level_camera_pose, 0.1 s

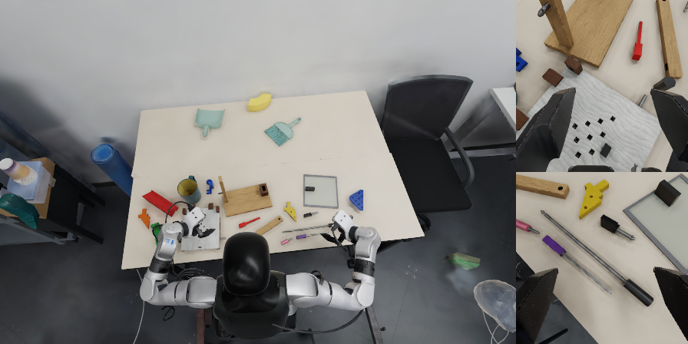R 251 1027 327, -58 68 45, 64 4 76, 85. L -207 1006 339, 62 66 43, 59 -2 -81, 67. Camera 1110, -2 88 48, 100 2 0
R563757332442568545564504576085 L448752335562566543559498419067

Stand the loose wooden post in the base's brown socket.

L458754333562567541558497418060
